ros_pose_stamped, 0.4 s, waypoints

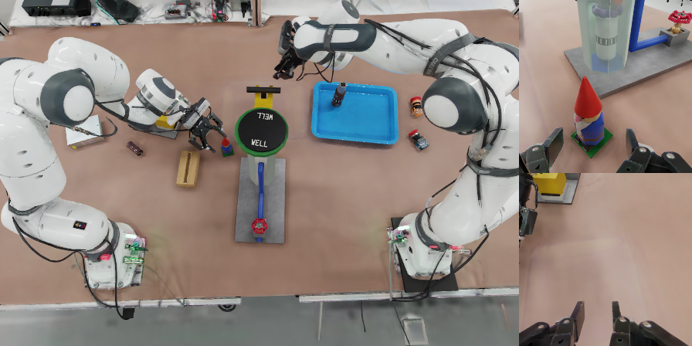R 568 -61 178, 8 53 -84, 99 -16 0, 30. L 350 165 47, -45 -67 -59, -84 55 2, 66. Camera -194 11 1120, 37 1 -93, -3 -100 -2
right_pose: {position: {x: 0.5682, y: -0.0614, z: 0.1780}, orientation: {x: -0.730, y: -0.623, z: -0.213, w: 0.182}}
right_gripper: {position: 0.0300}
left_pose: {position: {x: 0.3502, y: 0.1651, z: 0.0471}, orientation: {x: 0.427, y: -0.782, z: 0.208, w: 0.403}}
left_gripper: {position: 0.0664}

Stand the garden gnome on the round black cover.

right_gripper: {position: 0.0312}
left_pose: {position: {x: 0.3430, y: 0.1412, z: 0.0351}, orientation: {x: 0.435, y: -0.774, z: 0.224, w: 0.402}}
left_gripper: {position: 0.0659}
